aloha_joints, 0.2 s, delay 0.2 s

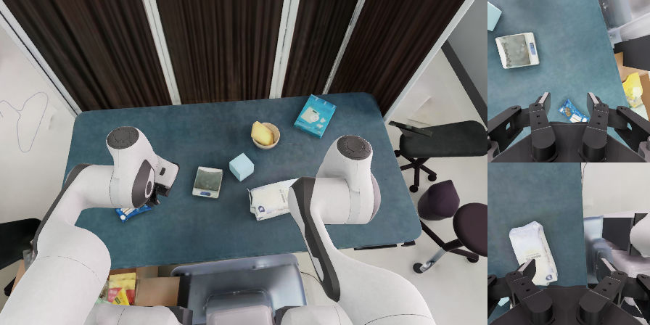R joints 0 -41 -1 -153 -1 111 45, 327 -255 303, -1 -1 -100, -100 0 1, 85. L joints -4 -28 1 -151 -1 123 59, 380 228 261, 1 -2 -100, -96 29 -1, 50. Camera 9 -22 1179, 46 -1 -89, 0 -100 1
[-0.070, -0.493, 0.024, -2.633, -0.011, 2.147, 1.033, 0.59, 0.000, -0.707, -0.013, -2.670, -0.016, 1.945, 0.785, 1.00]

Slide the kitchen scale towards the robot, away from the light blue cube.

[-0.138, -0.247, 0.044, -2.514, -0.002, 2.256, 1.282, 0.59, 0.000, -0.707, -0.013, -2.670, -0.016, 1.945, 0.785, 1.00]
